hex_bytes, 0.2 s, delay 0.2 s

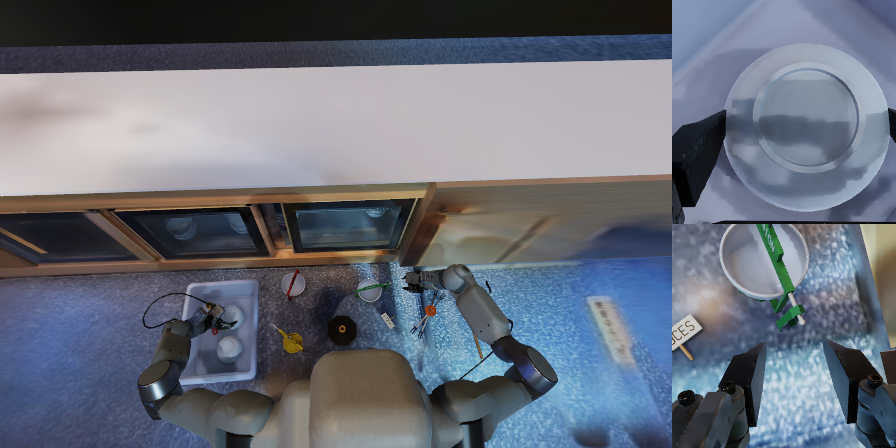R 300 1323 462, -46 86 23, 10 -21 97, 38. L -468 1467 361, 38 82 43, 76 0 -65, 90. Camera 1508, 1 87 50, 100 -1 0

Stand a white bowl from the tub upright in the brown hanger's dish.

92A7208488A78EA8ACBC691085069878585975883F
